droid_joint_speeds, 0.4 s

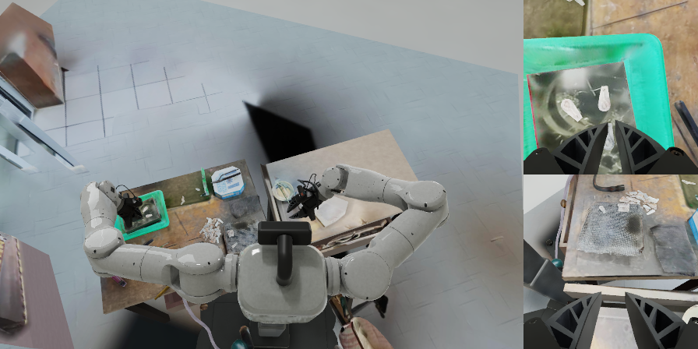R joints 10 -40 -41 -104 49 0 44, 318 -69 150, -21 61 -77, 95 32 0, 24. L joints 41 -12 -14 -53 -20 -15 -67, 321 571 68, 8 -25 -97, -95 -32 1, 17. Camera -191 49 1347, 50 1 -87, 2 -100 0

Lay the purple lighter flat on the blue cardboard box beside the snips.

[0.00, 0.00, 0.00, 0.00, 0.00, 0.00, 0.00, 0.73, 0.19, 0.56, 0.16, -0.40, 0.20, -0.89, 0.19, 0.77]
